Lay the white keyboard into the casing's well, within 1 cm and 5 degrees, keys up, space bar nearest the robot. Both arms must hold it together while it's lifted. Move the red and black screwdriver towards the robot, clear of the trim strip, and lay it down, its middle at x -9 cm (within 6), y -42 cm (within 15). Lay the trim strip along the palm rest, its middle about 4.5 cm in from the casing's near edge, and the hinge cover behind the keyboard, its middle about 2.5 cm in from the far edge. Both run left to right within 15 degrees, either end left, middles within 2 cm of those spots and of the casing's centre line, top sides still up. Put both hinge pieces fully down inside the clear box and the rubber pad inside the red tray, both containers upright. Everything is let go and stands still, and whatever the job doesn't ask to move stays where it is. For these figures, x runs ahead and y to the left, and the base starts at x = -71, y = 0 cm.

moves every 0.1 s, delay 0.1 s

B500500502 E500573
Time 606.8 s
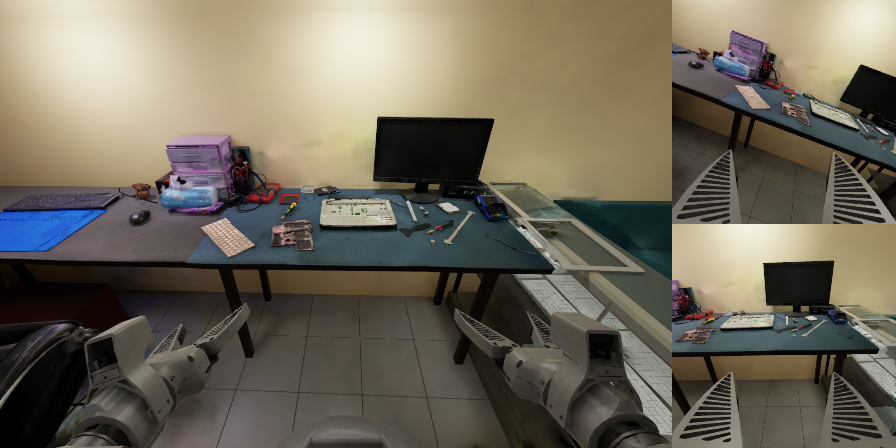C531 R574608337501536593600502498119e550566175 L443608337501537593595470511119e457566173 E500532

E500574
E500535
hold
B505500499
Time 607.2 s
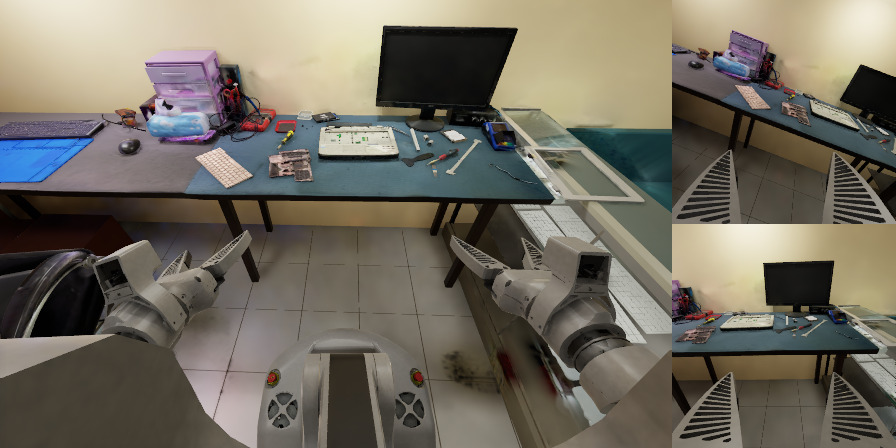C546 R574601338501536593600502498119e550558176 L443600337501537593595470512119e457558174 E500544

B510501498
B515501497
B519502497
B521502497
B522503497
B523503497
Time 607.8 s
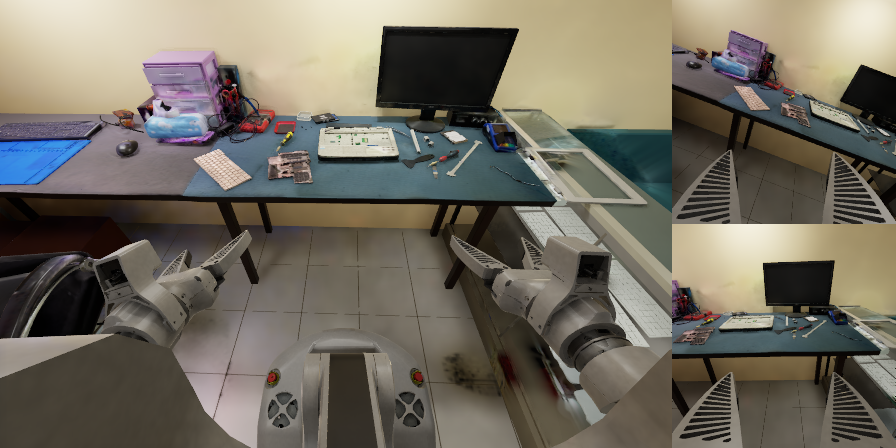C545 R571599339502536593600502497119e547557177 L440598339501537593595470511119e454556175 E500544

B523503496
B523504496
B523504496
B523504496
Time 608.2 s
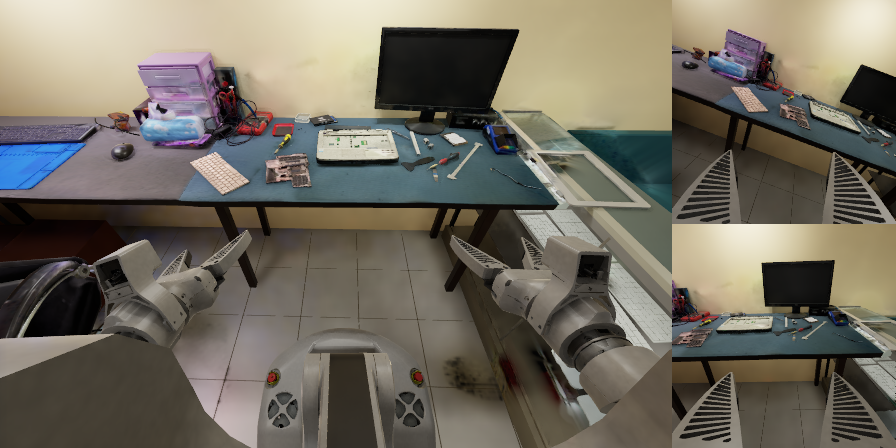C545 R576601340501536593600502498119e554559177 L445601338500537593595470512119e461559174 E500544

B523504496
B523504497
B523504497
B523504496
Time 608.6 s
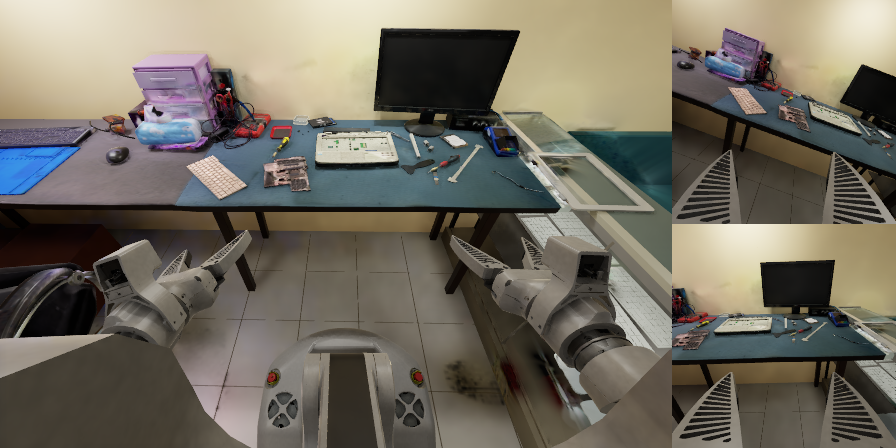C546 R570603335501536593600502498119e547561173 L439603335501537593595470511119e454561171 E500544

B523504496
B522504496
B522504496
B522504496
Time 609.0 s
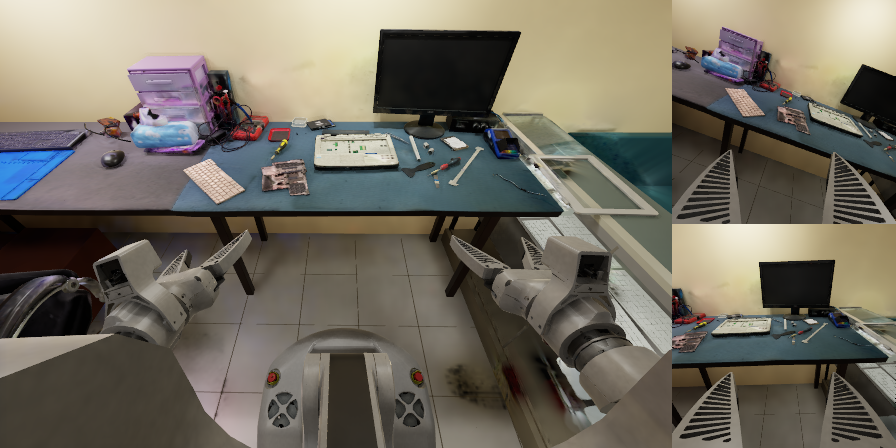C545 R572600340502536593600502497119e548558177 L441600339501537593595470511119e455558176 E500544

B523504496
B523504496
B523504496
B523504497
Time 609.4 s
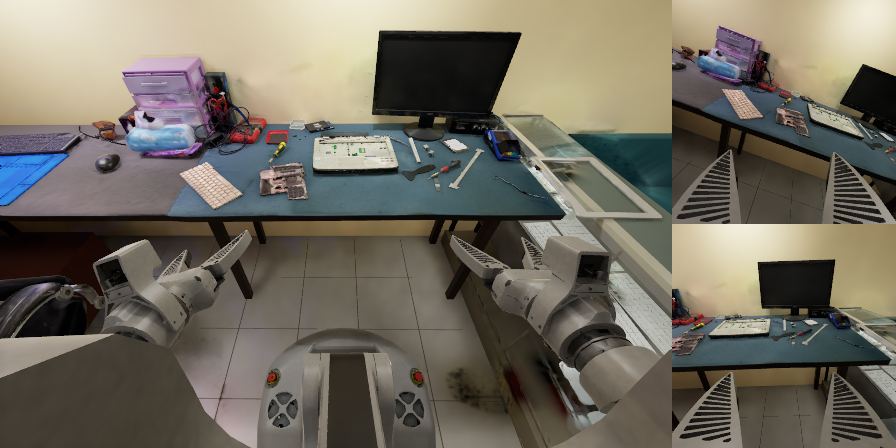C547 R574606336500536593600502499119e553564173 L443605333499537593594470513119e460563170 E500544

B523504497
B523504496
B522504496
B522504496
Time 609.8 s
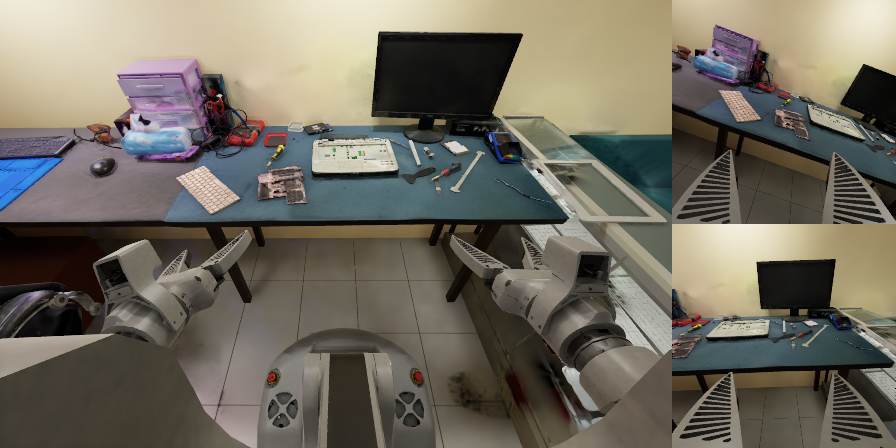C545 R573600341502536593600502497119e549558178 L442600340501537593595470511119e456558177 E500544

B522504496
B523504496
B523504496
B523504497
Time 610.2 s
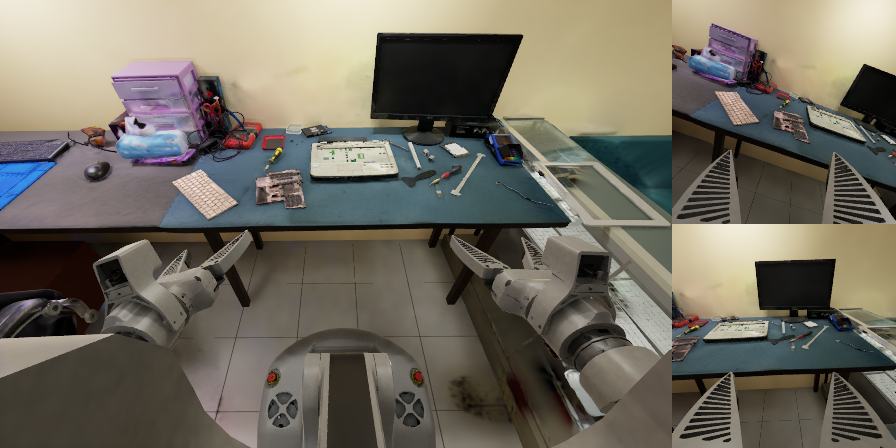C546 R573602337502536593600502497119e548560175 L442602338502537593595470511119e455560174 E500544

B523504497
B523504497
B523504496
B522504496
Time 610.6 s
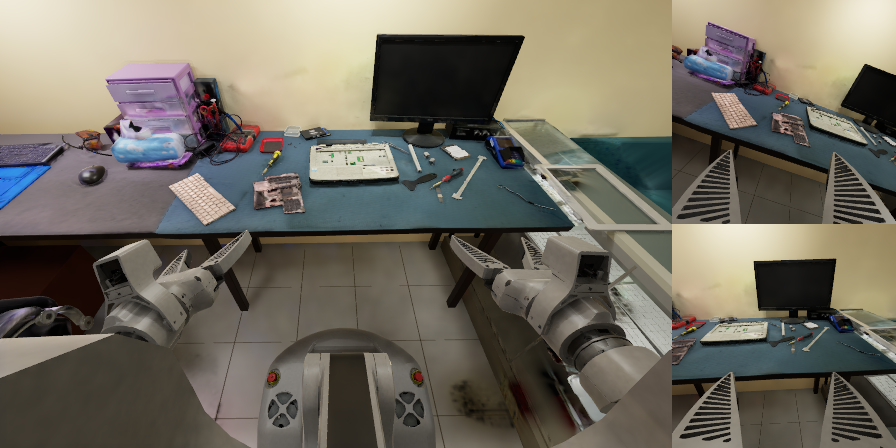C546 R571601337501536593600502498119e547559175 L440600337501537593595470511119e454558173 E500544

B522504496
B522504496
B522504496
B523504496
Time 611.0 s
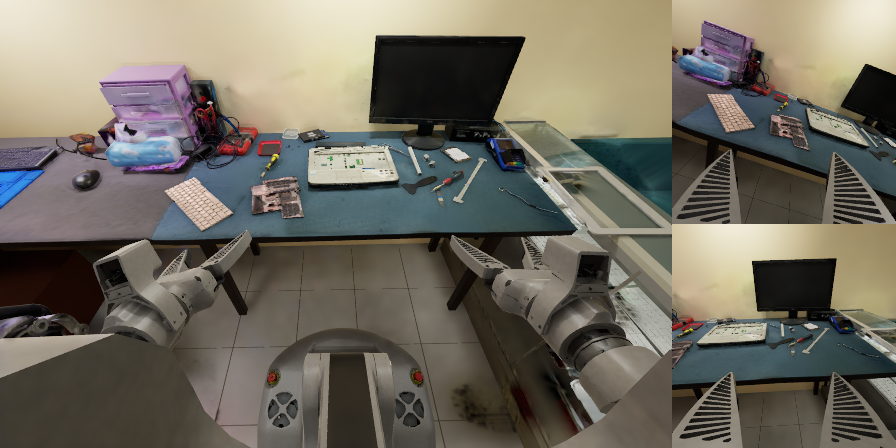C545 R571600340501536593600502498119e548558177 L441600339501537593595470511119e455558176 E500544

B523504496
B523504497
B523504497
B523504496
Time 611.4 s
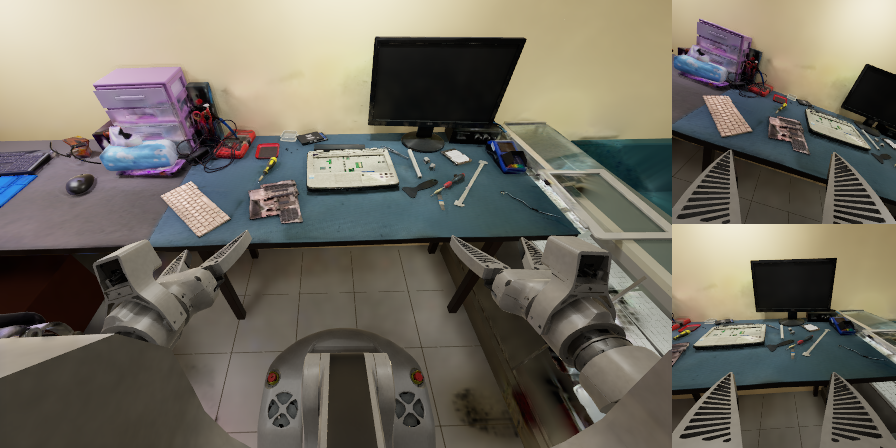C545 R571600339501536593600502498119e549558176 L441599338500537593595470512119e456557174 E500544

B523504496
B523504496
B522504496
B522504496
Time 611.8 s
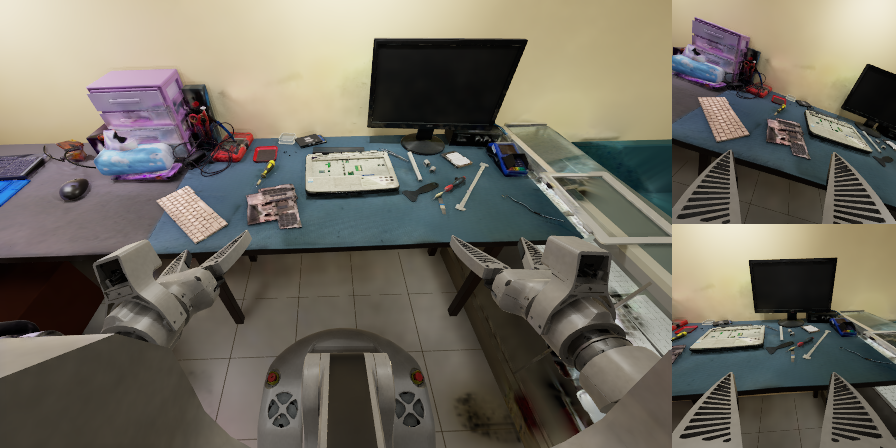C546 R572598340501536593600502498119e549556177 L441598339500537593595470512119e456556175 E500544

B522504496
B522504497
B523504497
B523504497
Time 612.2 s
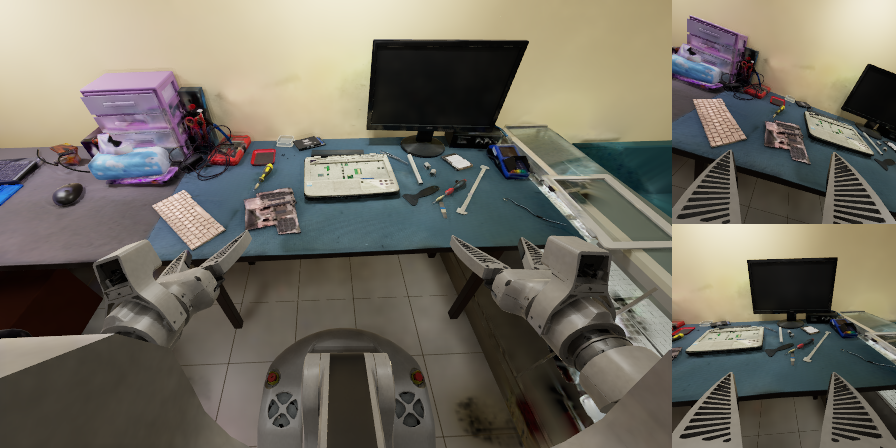C546 R573600337501536593600502497119e549558175 L442600337501537593595470511119e456558173 E500544

B523504496
B523504496
B523504496
B522504496
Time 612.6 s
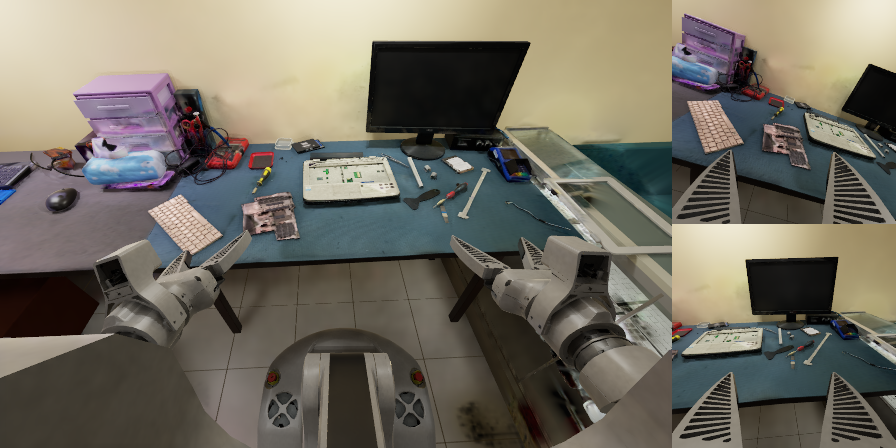C545 R573603338502536593600502497119e549561176 L442603338501537593595470511119e456561174 E500544

B522504496
B522504496
B522504496
B523504496
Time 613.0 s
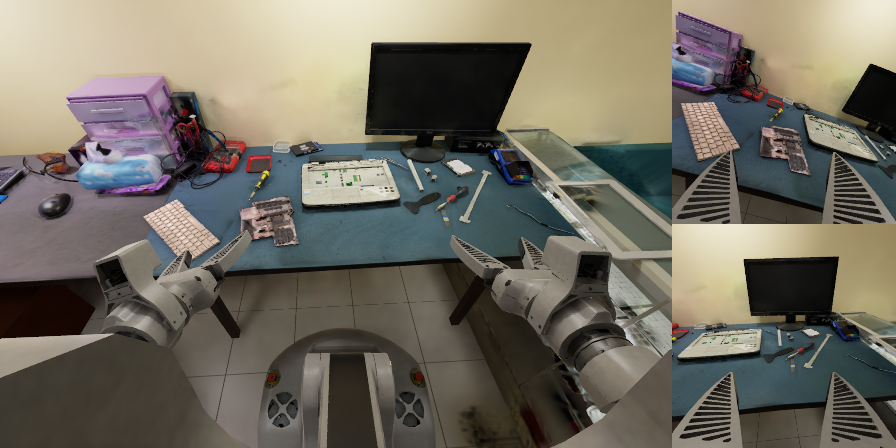C545 R570603339503536593600502496119e544561177 L439602340502537593595470510119e451561176 E500544

B523504497
B523504497
B523504496
B522504496
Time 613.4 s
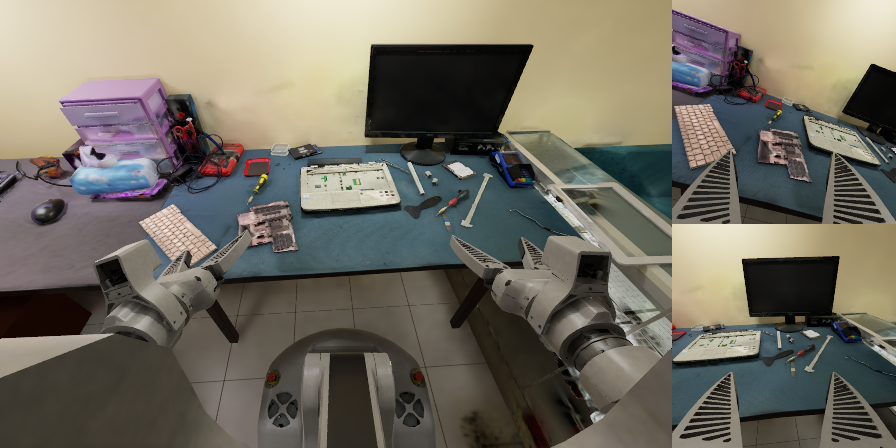C546 R571602338503536593600502496119e546560176 L441602339502537593595470510119e453560176 E500544

B522504496
B522504496
B522504496
B523504497
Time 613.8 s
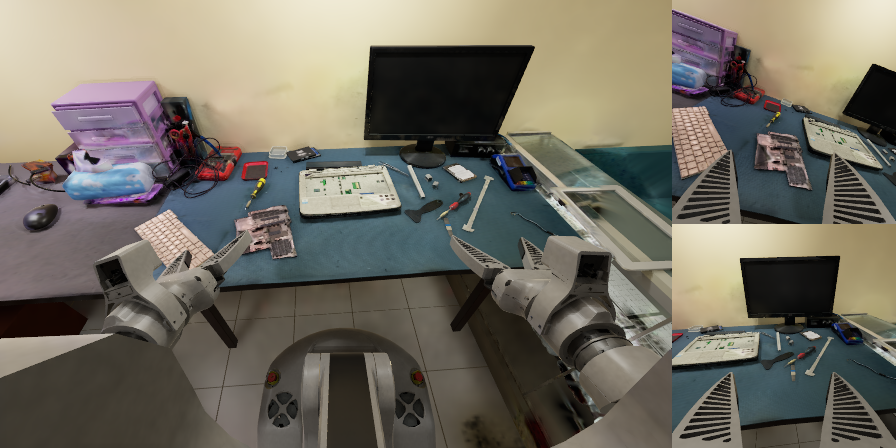C545 R567599338501536593600502498119e544557176 L436599337500537593595470512119e451557173 E500544

B523504497
B523504496
B523504496
B522504496
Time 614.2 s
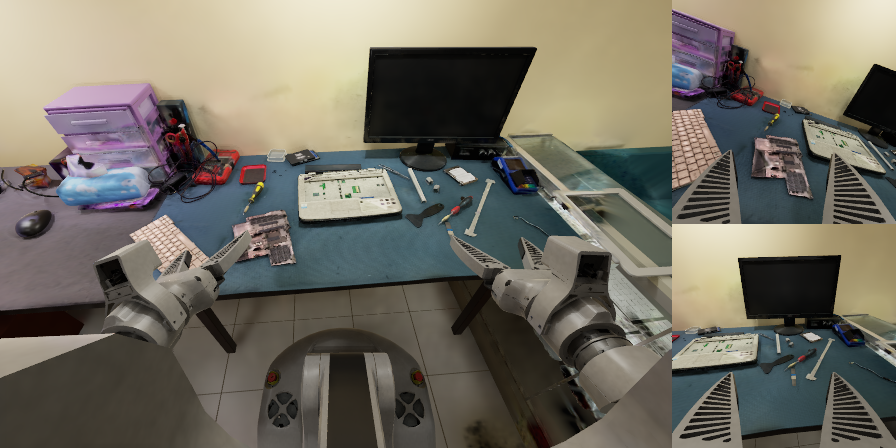C545 R573600338501536593600502498119e551558176 L442600337500537593595470512119e458558173 E500544

B522503496
B522503496
B523503496
B523503497
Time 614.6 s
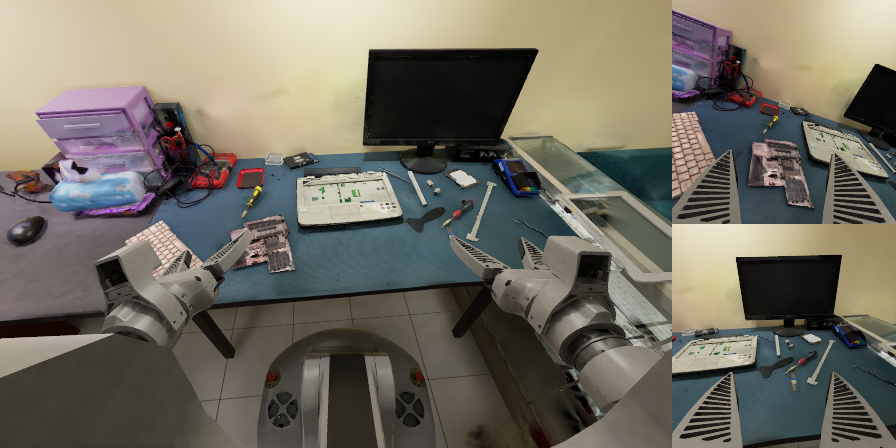C546 R573601338501536593600502498119e549559176 L442601338501537593595470511119e456559174 E500544

B523503497
B523503496
B523503496
B523502496
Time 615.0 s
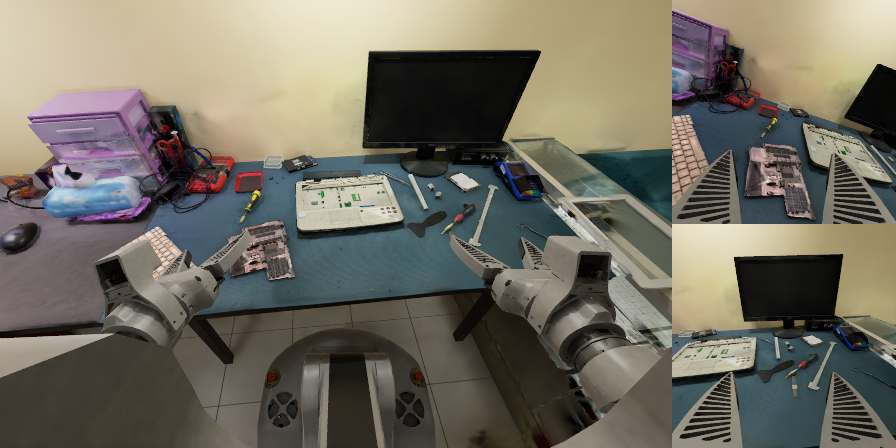C545 R571600339501536593600502498119e549558176 L440600337500537593595470512119e456558174 E500544

B523502496
B523502496
B522502496
B522502497
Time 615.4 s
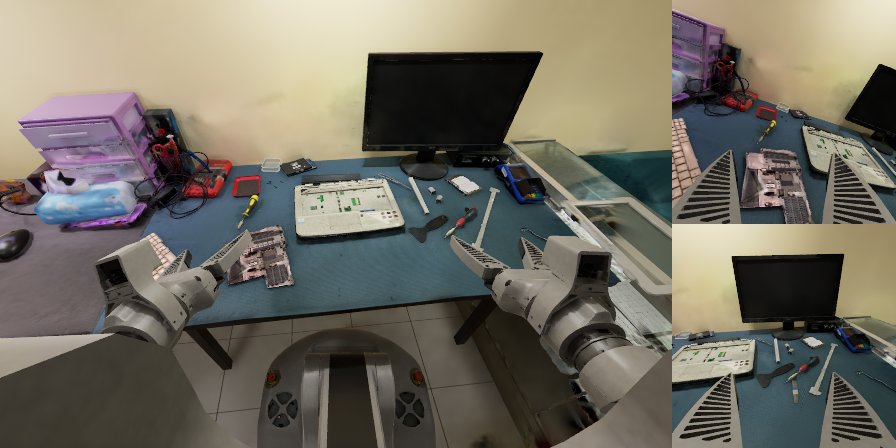C546 R574601338501536593600502498119e551559176 L443601338501537593595470511119e457559174 E500544

B522502497
B523501496
B523501496
B523501496
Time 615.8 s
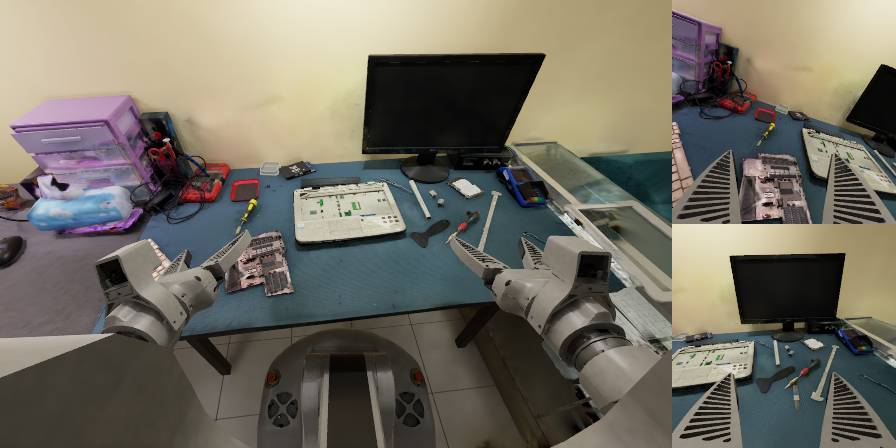C546 R575601335502536593600502497119e551559173 L444601335501537593595470511119e458559171 E500544

B523501496
B523500496
B523500496
B523500497
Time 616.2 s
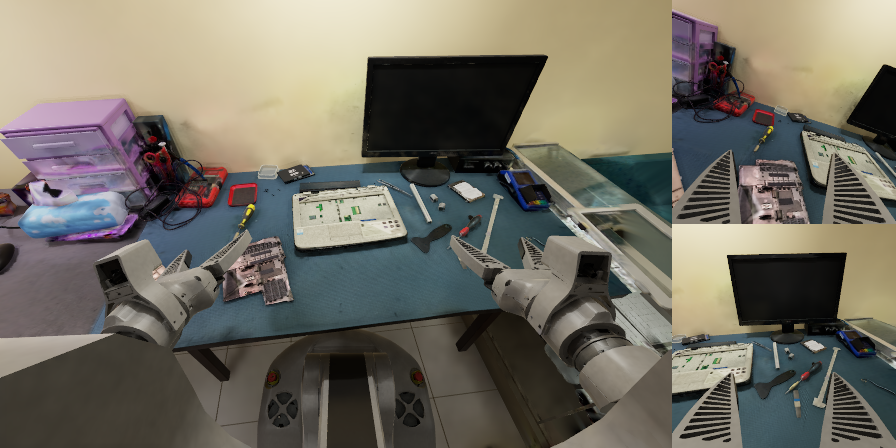C546 R573599336503536593600502496119e548557174 L442599337502537593595470510119e455557174 E500544

B523500497
B523500496
B523500496
B518500497
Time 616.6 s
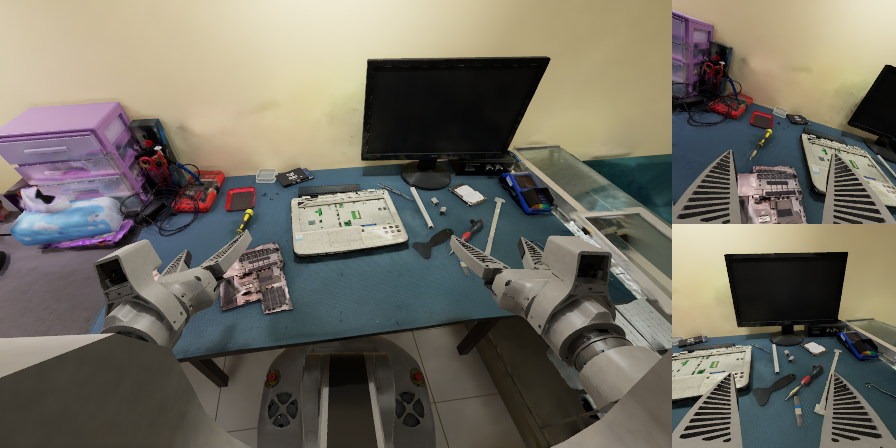C545 R576602342501536593600502498119e553560179 L445602341500537593595470512119e460560177 E500544

B513499498
B508499499
B505499500
hold
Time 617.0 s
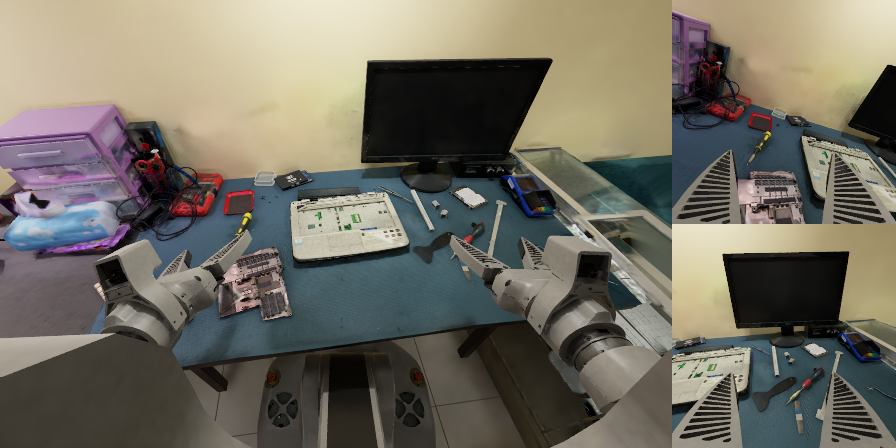C546 R570602335502536593600502497119e546561173 L439602335501537593595470511119e452560172 E500544

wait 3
R498501503499497498500
R496503506498493496500
R492503512497488492485
R488504516496485490485
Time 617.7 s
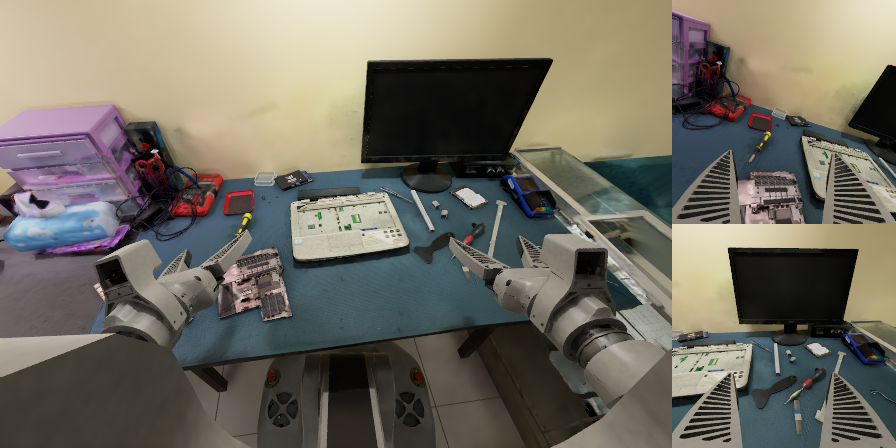C546 R572602338498538592600498504115e553563176 L442600336501537593595470511119e456558173 E500544

R486504519496483489484
R487503519496483489492
R487504519496483490485
R488505518496483489491
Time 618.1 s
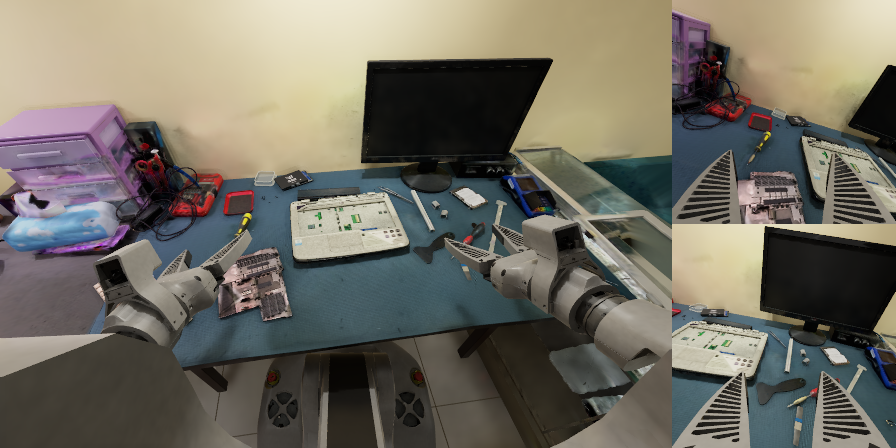C546 R567605345482547586594483529088e573577189 L442600336501537593595470511119e456558173 E500544

R490505518496483489487
R492505517496483489493
R495505517496483489489e557501545
R496505516496483488493e555494546
